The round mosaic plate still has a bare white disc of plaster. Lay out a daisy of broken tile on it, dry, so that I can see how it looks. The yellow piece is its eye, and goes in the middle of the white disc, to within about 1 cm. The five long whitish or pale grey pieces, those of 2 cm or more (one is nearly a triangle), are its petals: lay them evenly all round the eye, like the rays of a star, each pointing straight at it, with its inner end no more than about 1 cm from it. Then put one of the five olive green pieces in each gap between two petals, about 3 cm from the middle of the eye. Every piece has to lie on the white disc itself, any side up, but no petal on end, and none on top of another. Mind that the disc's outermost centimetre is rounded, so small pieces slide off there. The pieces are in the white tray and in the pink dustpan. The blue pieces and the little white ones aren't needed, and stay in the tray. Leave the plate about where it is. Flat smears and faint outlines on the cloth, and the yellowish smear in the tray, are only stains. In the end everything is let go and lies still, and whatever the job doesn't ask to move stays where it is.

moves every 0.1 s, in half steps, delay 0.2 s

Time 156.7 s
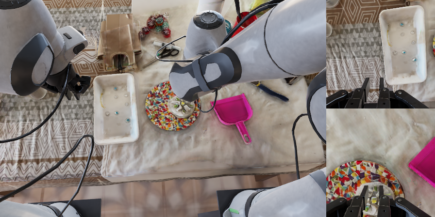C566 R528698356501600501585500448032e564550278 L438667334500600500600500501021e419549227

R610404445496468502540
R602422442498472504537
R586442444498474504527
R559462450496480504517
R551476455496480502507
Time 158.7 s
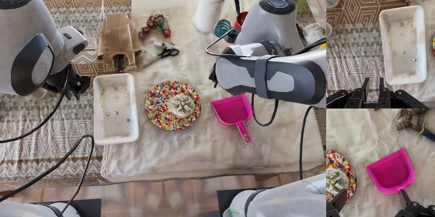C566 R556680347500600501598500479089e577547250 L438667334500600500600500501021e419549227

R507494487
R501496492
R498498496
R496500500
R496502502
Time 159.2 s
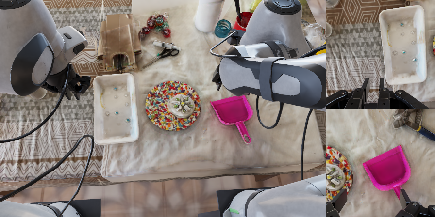C566 R558679345501600500598499481089e577547248 L438667334500600500600500501021e419549227

R498502502
R498502502
R498502502
R498502502
R498502502
R498502502
R498502502
R498502502
R498502502
R498502502
R500502502
R500502504
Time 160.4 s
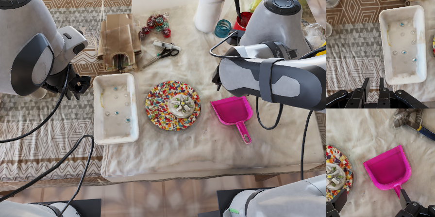C566 R557679345500600500598500481089e577547247 L438667334500600500600500501021e419549227

R500502504
R500500504
R500500504
R499498506
R499498506
R499498506 L500500500500500500540
L500500500500500500540
L500500500500500500540
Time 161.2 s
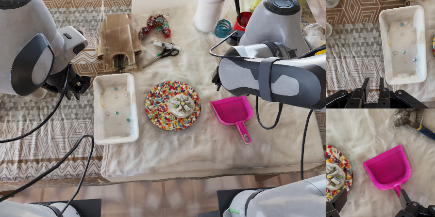C566 R557679345500600499598499481089e577547248 L438667334500600500600500501022e419549227

L500500500500500500540
L500500500500500500540
L500500500500500500535
L500500500500500500526
L500500500500500500516
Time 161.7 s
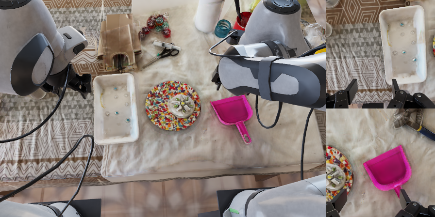C566 R557679345500600499598499481089e577547248 L438667334500600500600500501067e419549227

L500500500500500500507
hold
hold
hold
hold
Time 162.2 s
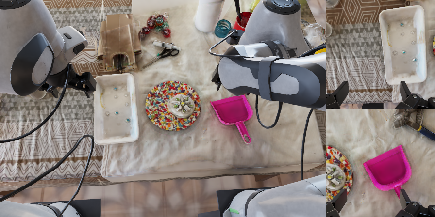C566 R557679345500600499598499481089e577547248 L438667334500600500600500501088e419549227

hold
hold
hold
hold
hold
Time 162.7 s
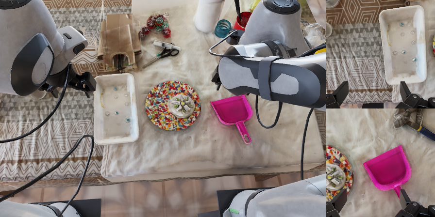C566 R557679345500600499598499481089e577547248 L438667334500600500600500501088e419549227

hold
hold
hold
hold
hold
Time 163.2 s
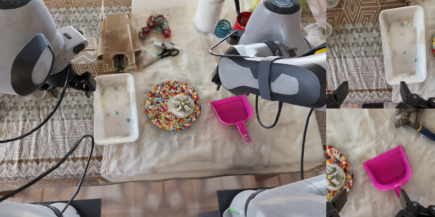C566 R557679345500600499598499481089e577547248 L438667334500600500600500501088e419549227

done
